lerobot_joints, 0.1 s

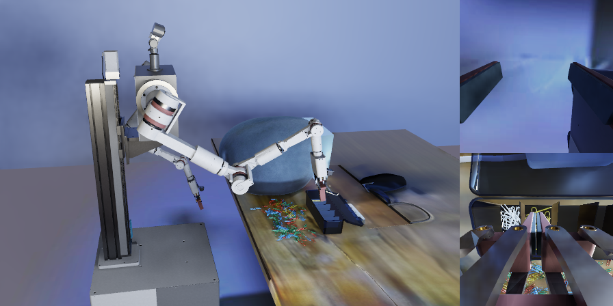R joints 148 -88 -79 -65 -9 112 -9, 697 -371 66, 17 -2 -99, -6 -100 1, 1. L joints -51 -81 103 -105 8 48 -20, 284 431 -336, 30 0 -95, 1 -100 0, 78. Torso joints 476. Base. Camera 25 -1959 873, 17 92 -34, 98 -18 0
{"right_j1.pos": 147.6, "right_j2.pos": -88.4, "right_j3.pos": -78.6, "right_j4.pos": -65.4, "right_j5.pos": -9.2, "right_j6.pos": 112.5, "right_j7.pos": -8.9, "right_grip.pos": 1, "left_j1.pos": -50.8, "left_j2.pos": -80.8, "left_j3.pos": 102.5, "left_j4.pos": -104.6, "left_j5.pos": 7.7, "left_j6.pos": 47.7, "left_j7.pos": -20.0, "left_grip.pos": 100, "t1.pos": 476.3, "forward.pos": 0.0, "left.pos": 0.0, "turn_left.pos": 0.0}

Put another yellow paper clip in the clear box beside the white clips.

{"right_j1.pos": 147.0, "right_j2.pos": -88.4, "right_j3.pos": -78.4, "right_j4.pos": -64.9, "right_j5.pos": -9.2, "right_j6.pos": 111.3, "right_j7.pos": -8.4, "right_grip.pos": 0, "left_j1.pos": -50.8, "left_j2.pos": -80.8, "left_j3.pos": 102.5, "left_j4.pos": -104.6, "left_j5.pos": 7.7, "left_j6.pos": 47.7, "left_j7.pos": -20.0, "left_grip.pos": 100, "t1.pos": 476.3, "forward.pos": 0.0, "left.pos": 0.0, "turn_left.pos": 0.0}
